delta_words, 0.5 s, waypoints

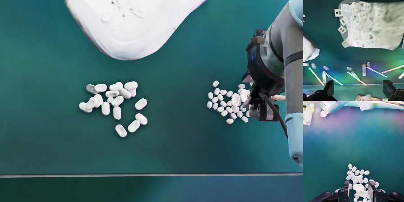R 224 760 230, 0 100 -1, -2 -1 -100, 38. L -320 372 276, 0 88 47, -100 0 -1, 87. Camera 790, 8 96 27, 100 -9 0

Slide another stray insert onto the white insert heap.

R down 9 near 2 tipaway 1 close 11 L open 1
